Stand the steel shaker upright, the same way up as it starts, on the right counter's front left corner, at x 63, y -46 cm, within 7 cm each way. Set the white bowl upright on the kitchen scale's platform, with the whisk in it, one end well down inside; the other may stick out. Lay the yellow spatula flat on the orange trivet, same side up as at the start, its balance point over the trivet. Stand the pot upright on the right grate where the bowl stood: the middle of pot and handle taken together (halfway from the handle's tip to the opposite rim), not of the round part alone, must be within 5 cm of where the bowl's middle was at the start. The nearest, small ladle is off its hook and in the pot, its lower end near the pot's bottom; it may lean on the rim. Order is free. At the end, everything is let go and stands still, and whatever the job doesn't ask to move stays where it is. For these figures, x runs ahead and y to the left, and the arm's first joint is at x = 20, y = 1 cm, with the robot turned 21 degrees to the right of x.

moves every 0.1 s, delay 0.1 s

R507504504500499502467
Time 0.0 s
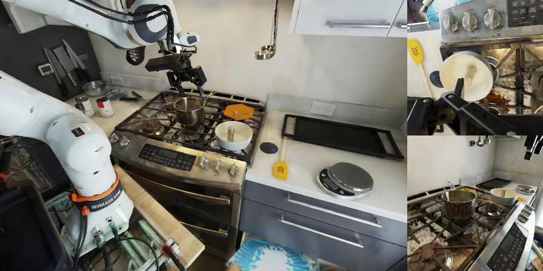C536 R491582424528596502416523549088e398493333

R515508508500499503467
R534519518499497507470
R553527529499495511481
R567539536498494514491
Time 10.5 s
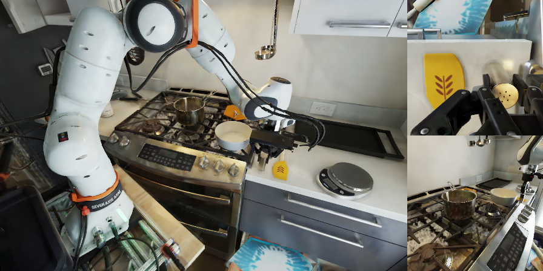C536 R562648405498600498408499538031e471513379

R506505503
R506505503
R506505503
R506505503
R506505504
R505504503
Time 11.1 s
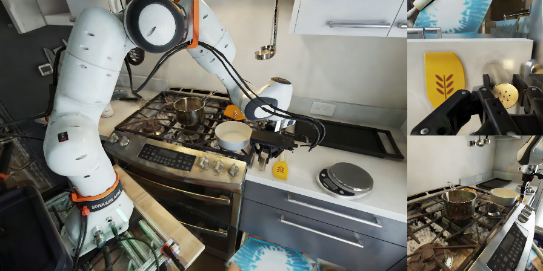C536 R563649405499600499407499538031e472514379

R503503502
R502502501
R502501501
R502501501
R502501501
R501501501
R501501501
R501501501
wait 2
R501501501500500499523
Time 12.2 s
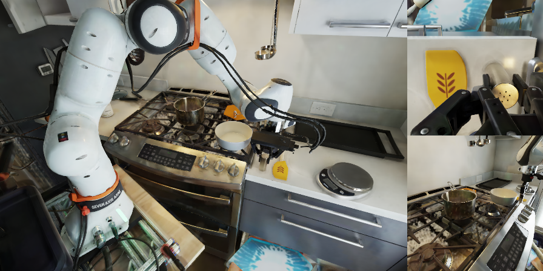C536 R564650405499600499407499538031e472514379

R500501501500500500523
R500501500500500500523
R499501500500500500515
R499501500500500500506
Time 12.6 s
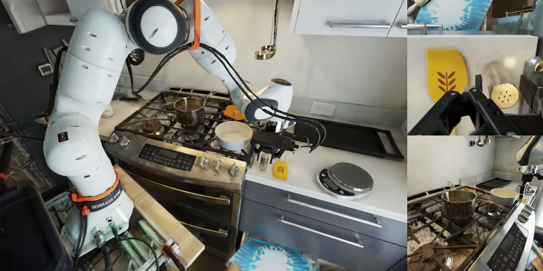C536 R564650406500600500407500538049e472514379

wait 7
R499491500
R499482500
R498462507
R496444513
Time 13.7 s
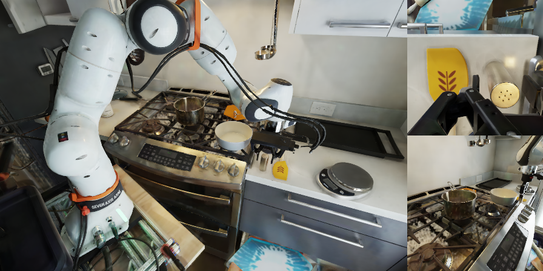C536 R564650406500600500407500538055e473515379

R491436532501507499481
R486436549502515498481
R480449566502520497484
R476463576502521497494
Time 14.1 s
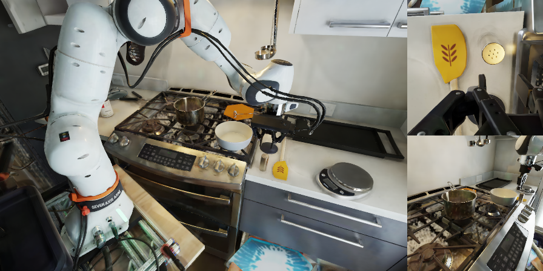C536 R565633416504600504410502544038e467509379

R475478580502523497500
R476488580502524496500
R480495579503526495500
R484501579503528494500
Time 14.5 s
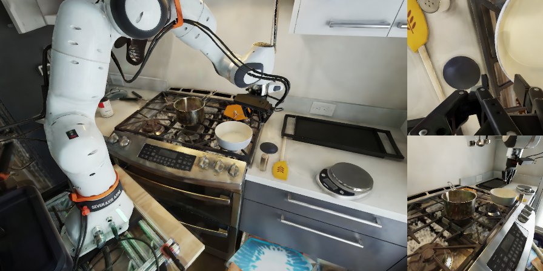C536 R557626442508599508422501562035e460508385

R487507579503528493500
R489511579502528492500
R492513579502531491500
R495514580503533490500
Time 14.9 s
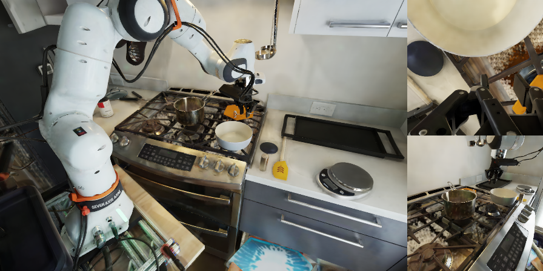C536 R550627468515598512442499581035e457512394

R502512575502528491500
R508511570500521492500
R521509557500518492500
R530508544499517493500
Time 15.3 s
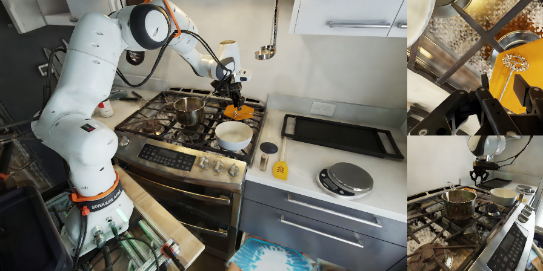C536 R546631491523597512464497593035e455521406

R531510528497512494500
R527511517496508496500
R519507509496505497500
R512503504496503497500
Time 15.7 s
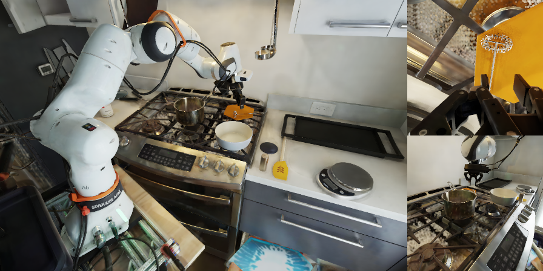C536 R552635501527596511474496596035e457531412

R508498501496502498500
R505496499496502498500
R504495497496502499500
R504496496496502499500
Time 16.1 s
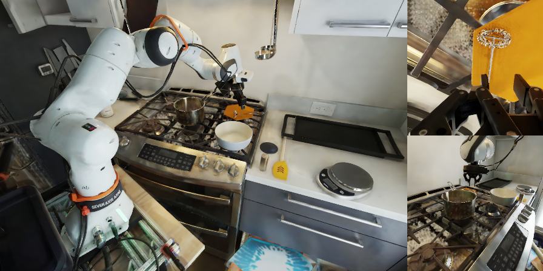C536 R553636502528595511474496596035e458534413

R503496496496502499500
R503497496496502498500
R503497496496502498500
R503497496496502498500
R503497496496502498500
R503497496496502498500
R503497496496502498500
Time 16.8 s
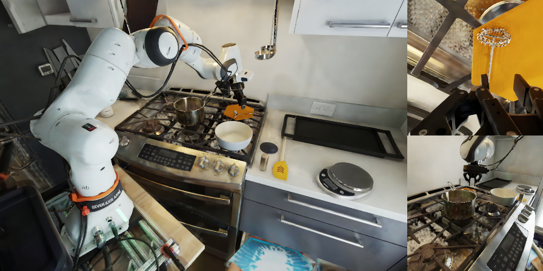C536 R554636502528595511474497597035e459535413

R502498497497502499500
R501498499
hold
hold
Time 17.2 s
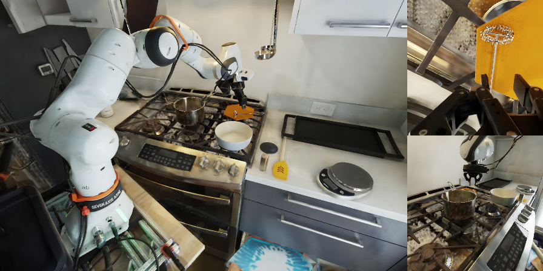C536 R554635501529595508476499597035e459535413

hold
hold
hold
hold
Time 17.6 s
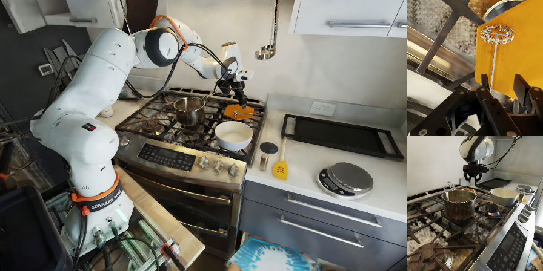C536 R554635501529595508476499597035e459535414

hold
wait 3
R502507499
R503514500
R508526501
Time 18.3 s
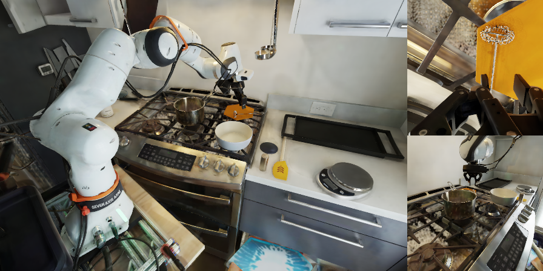C536 R554635501529595507476500597035e459536414

R512535502500499500500
R514533504
R514527505
R512517507503499499500
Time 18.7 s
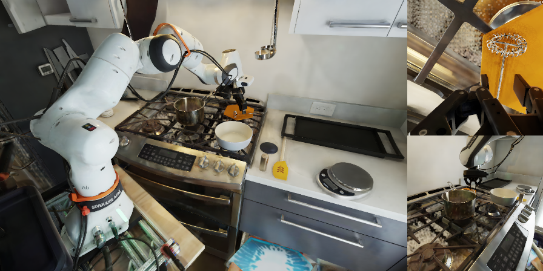C536 R555643500529596505476502597035e460540415

R510509508504499499500
R508505508504499500500
R507505507504499500500
R506505506504499500500
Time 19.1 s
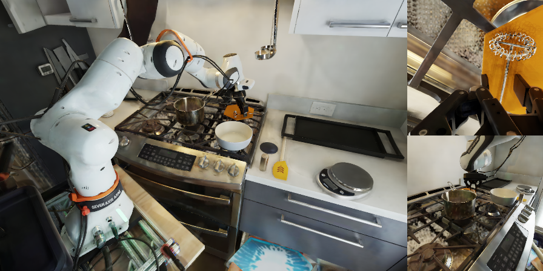C536 R558648501530595504476503597035e462545416

R505506505503499500500
R504505505504499500500
R504503505504499500500
R504502505504499501465
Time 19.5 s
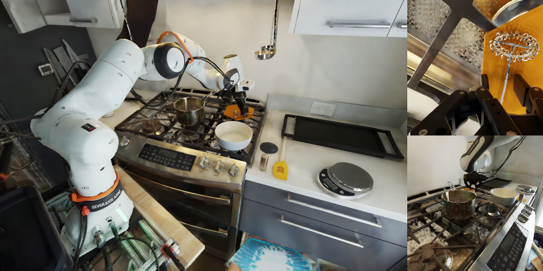C536 R558649501530595504476503597035e462546416

R504501505503499501465
R503500505503499501468
R502501505503499501478
R502501504503499501488
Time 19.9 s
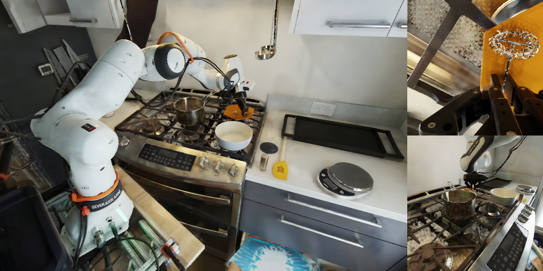C536 R559649501530595505476503597012e462547417

R502501503503499501495
R501501503503499501500
R501501503503499501500
R501501503503499501496
R501501503503499501496
R501501503503499501496
R501501503503499501496
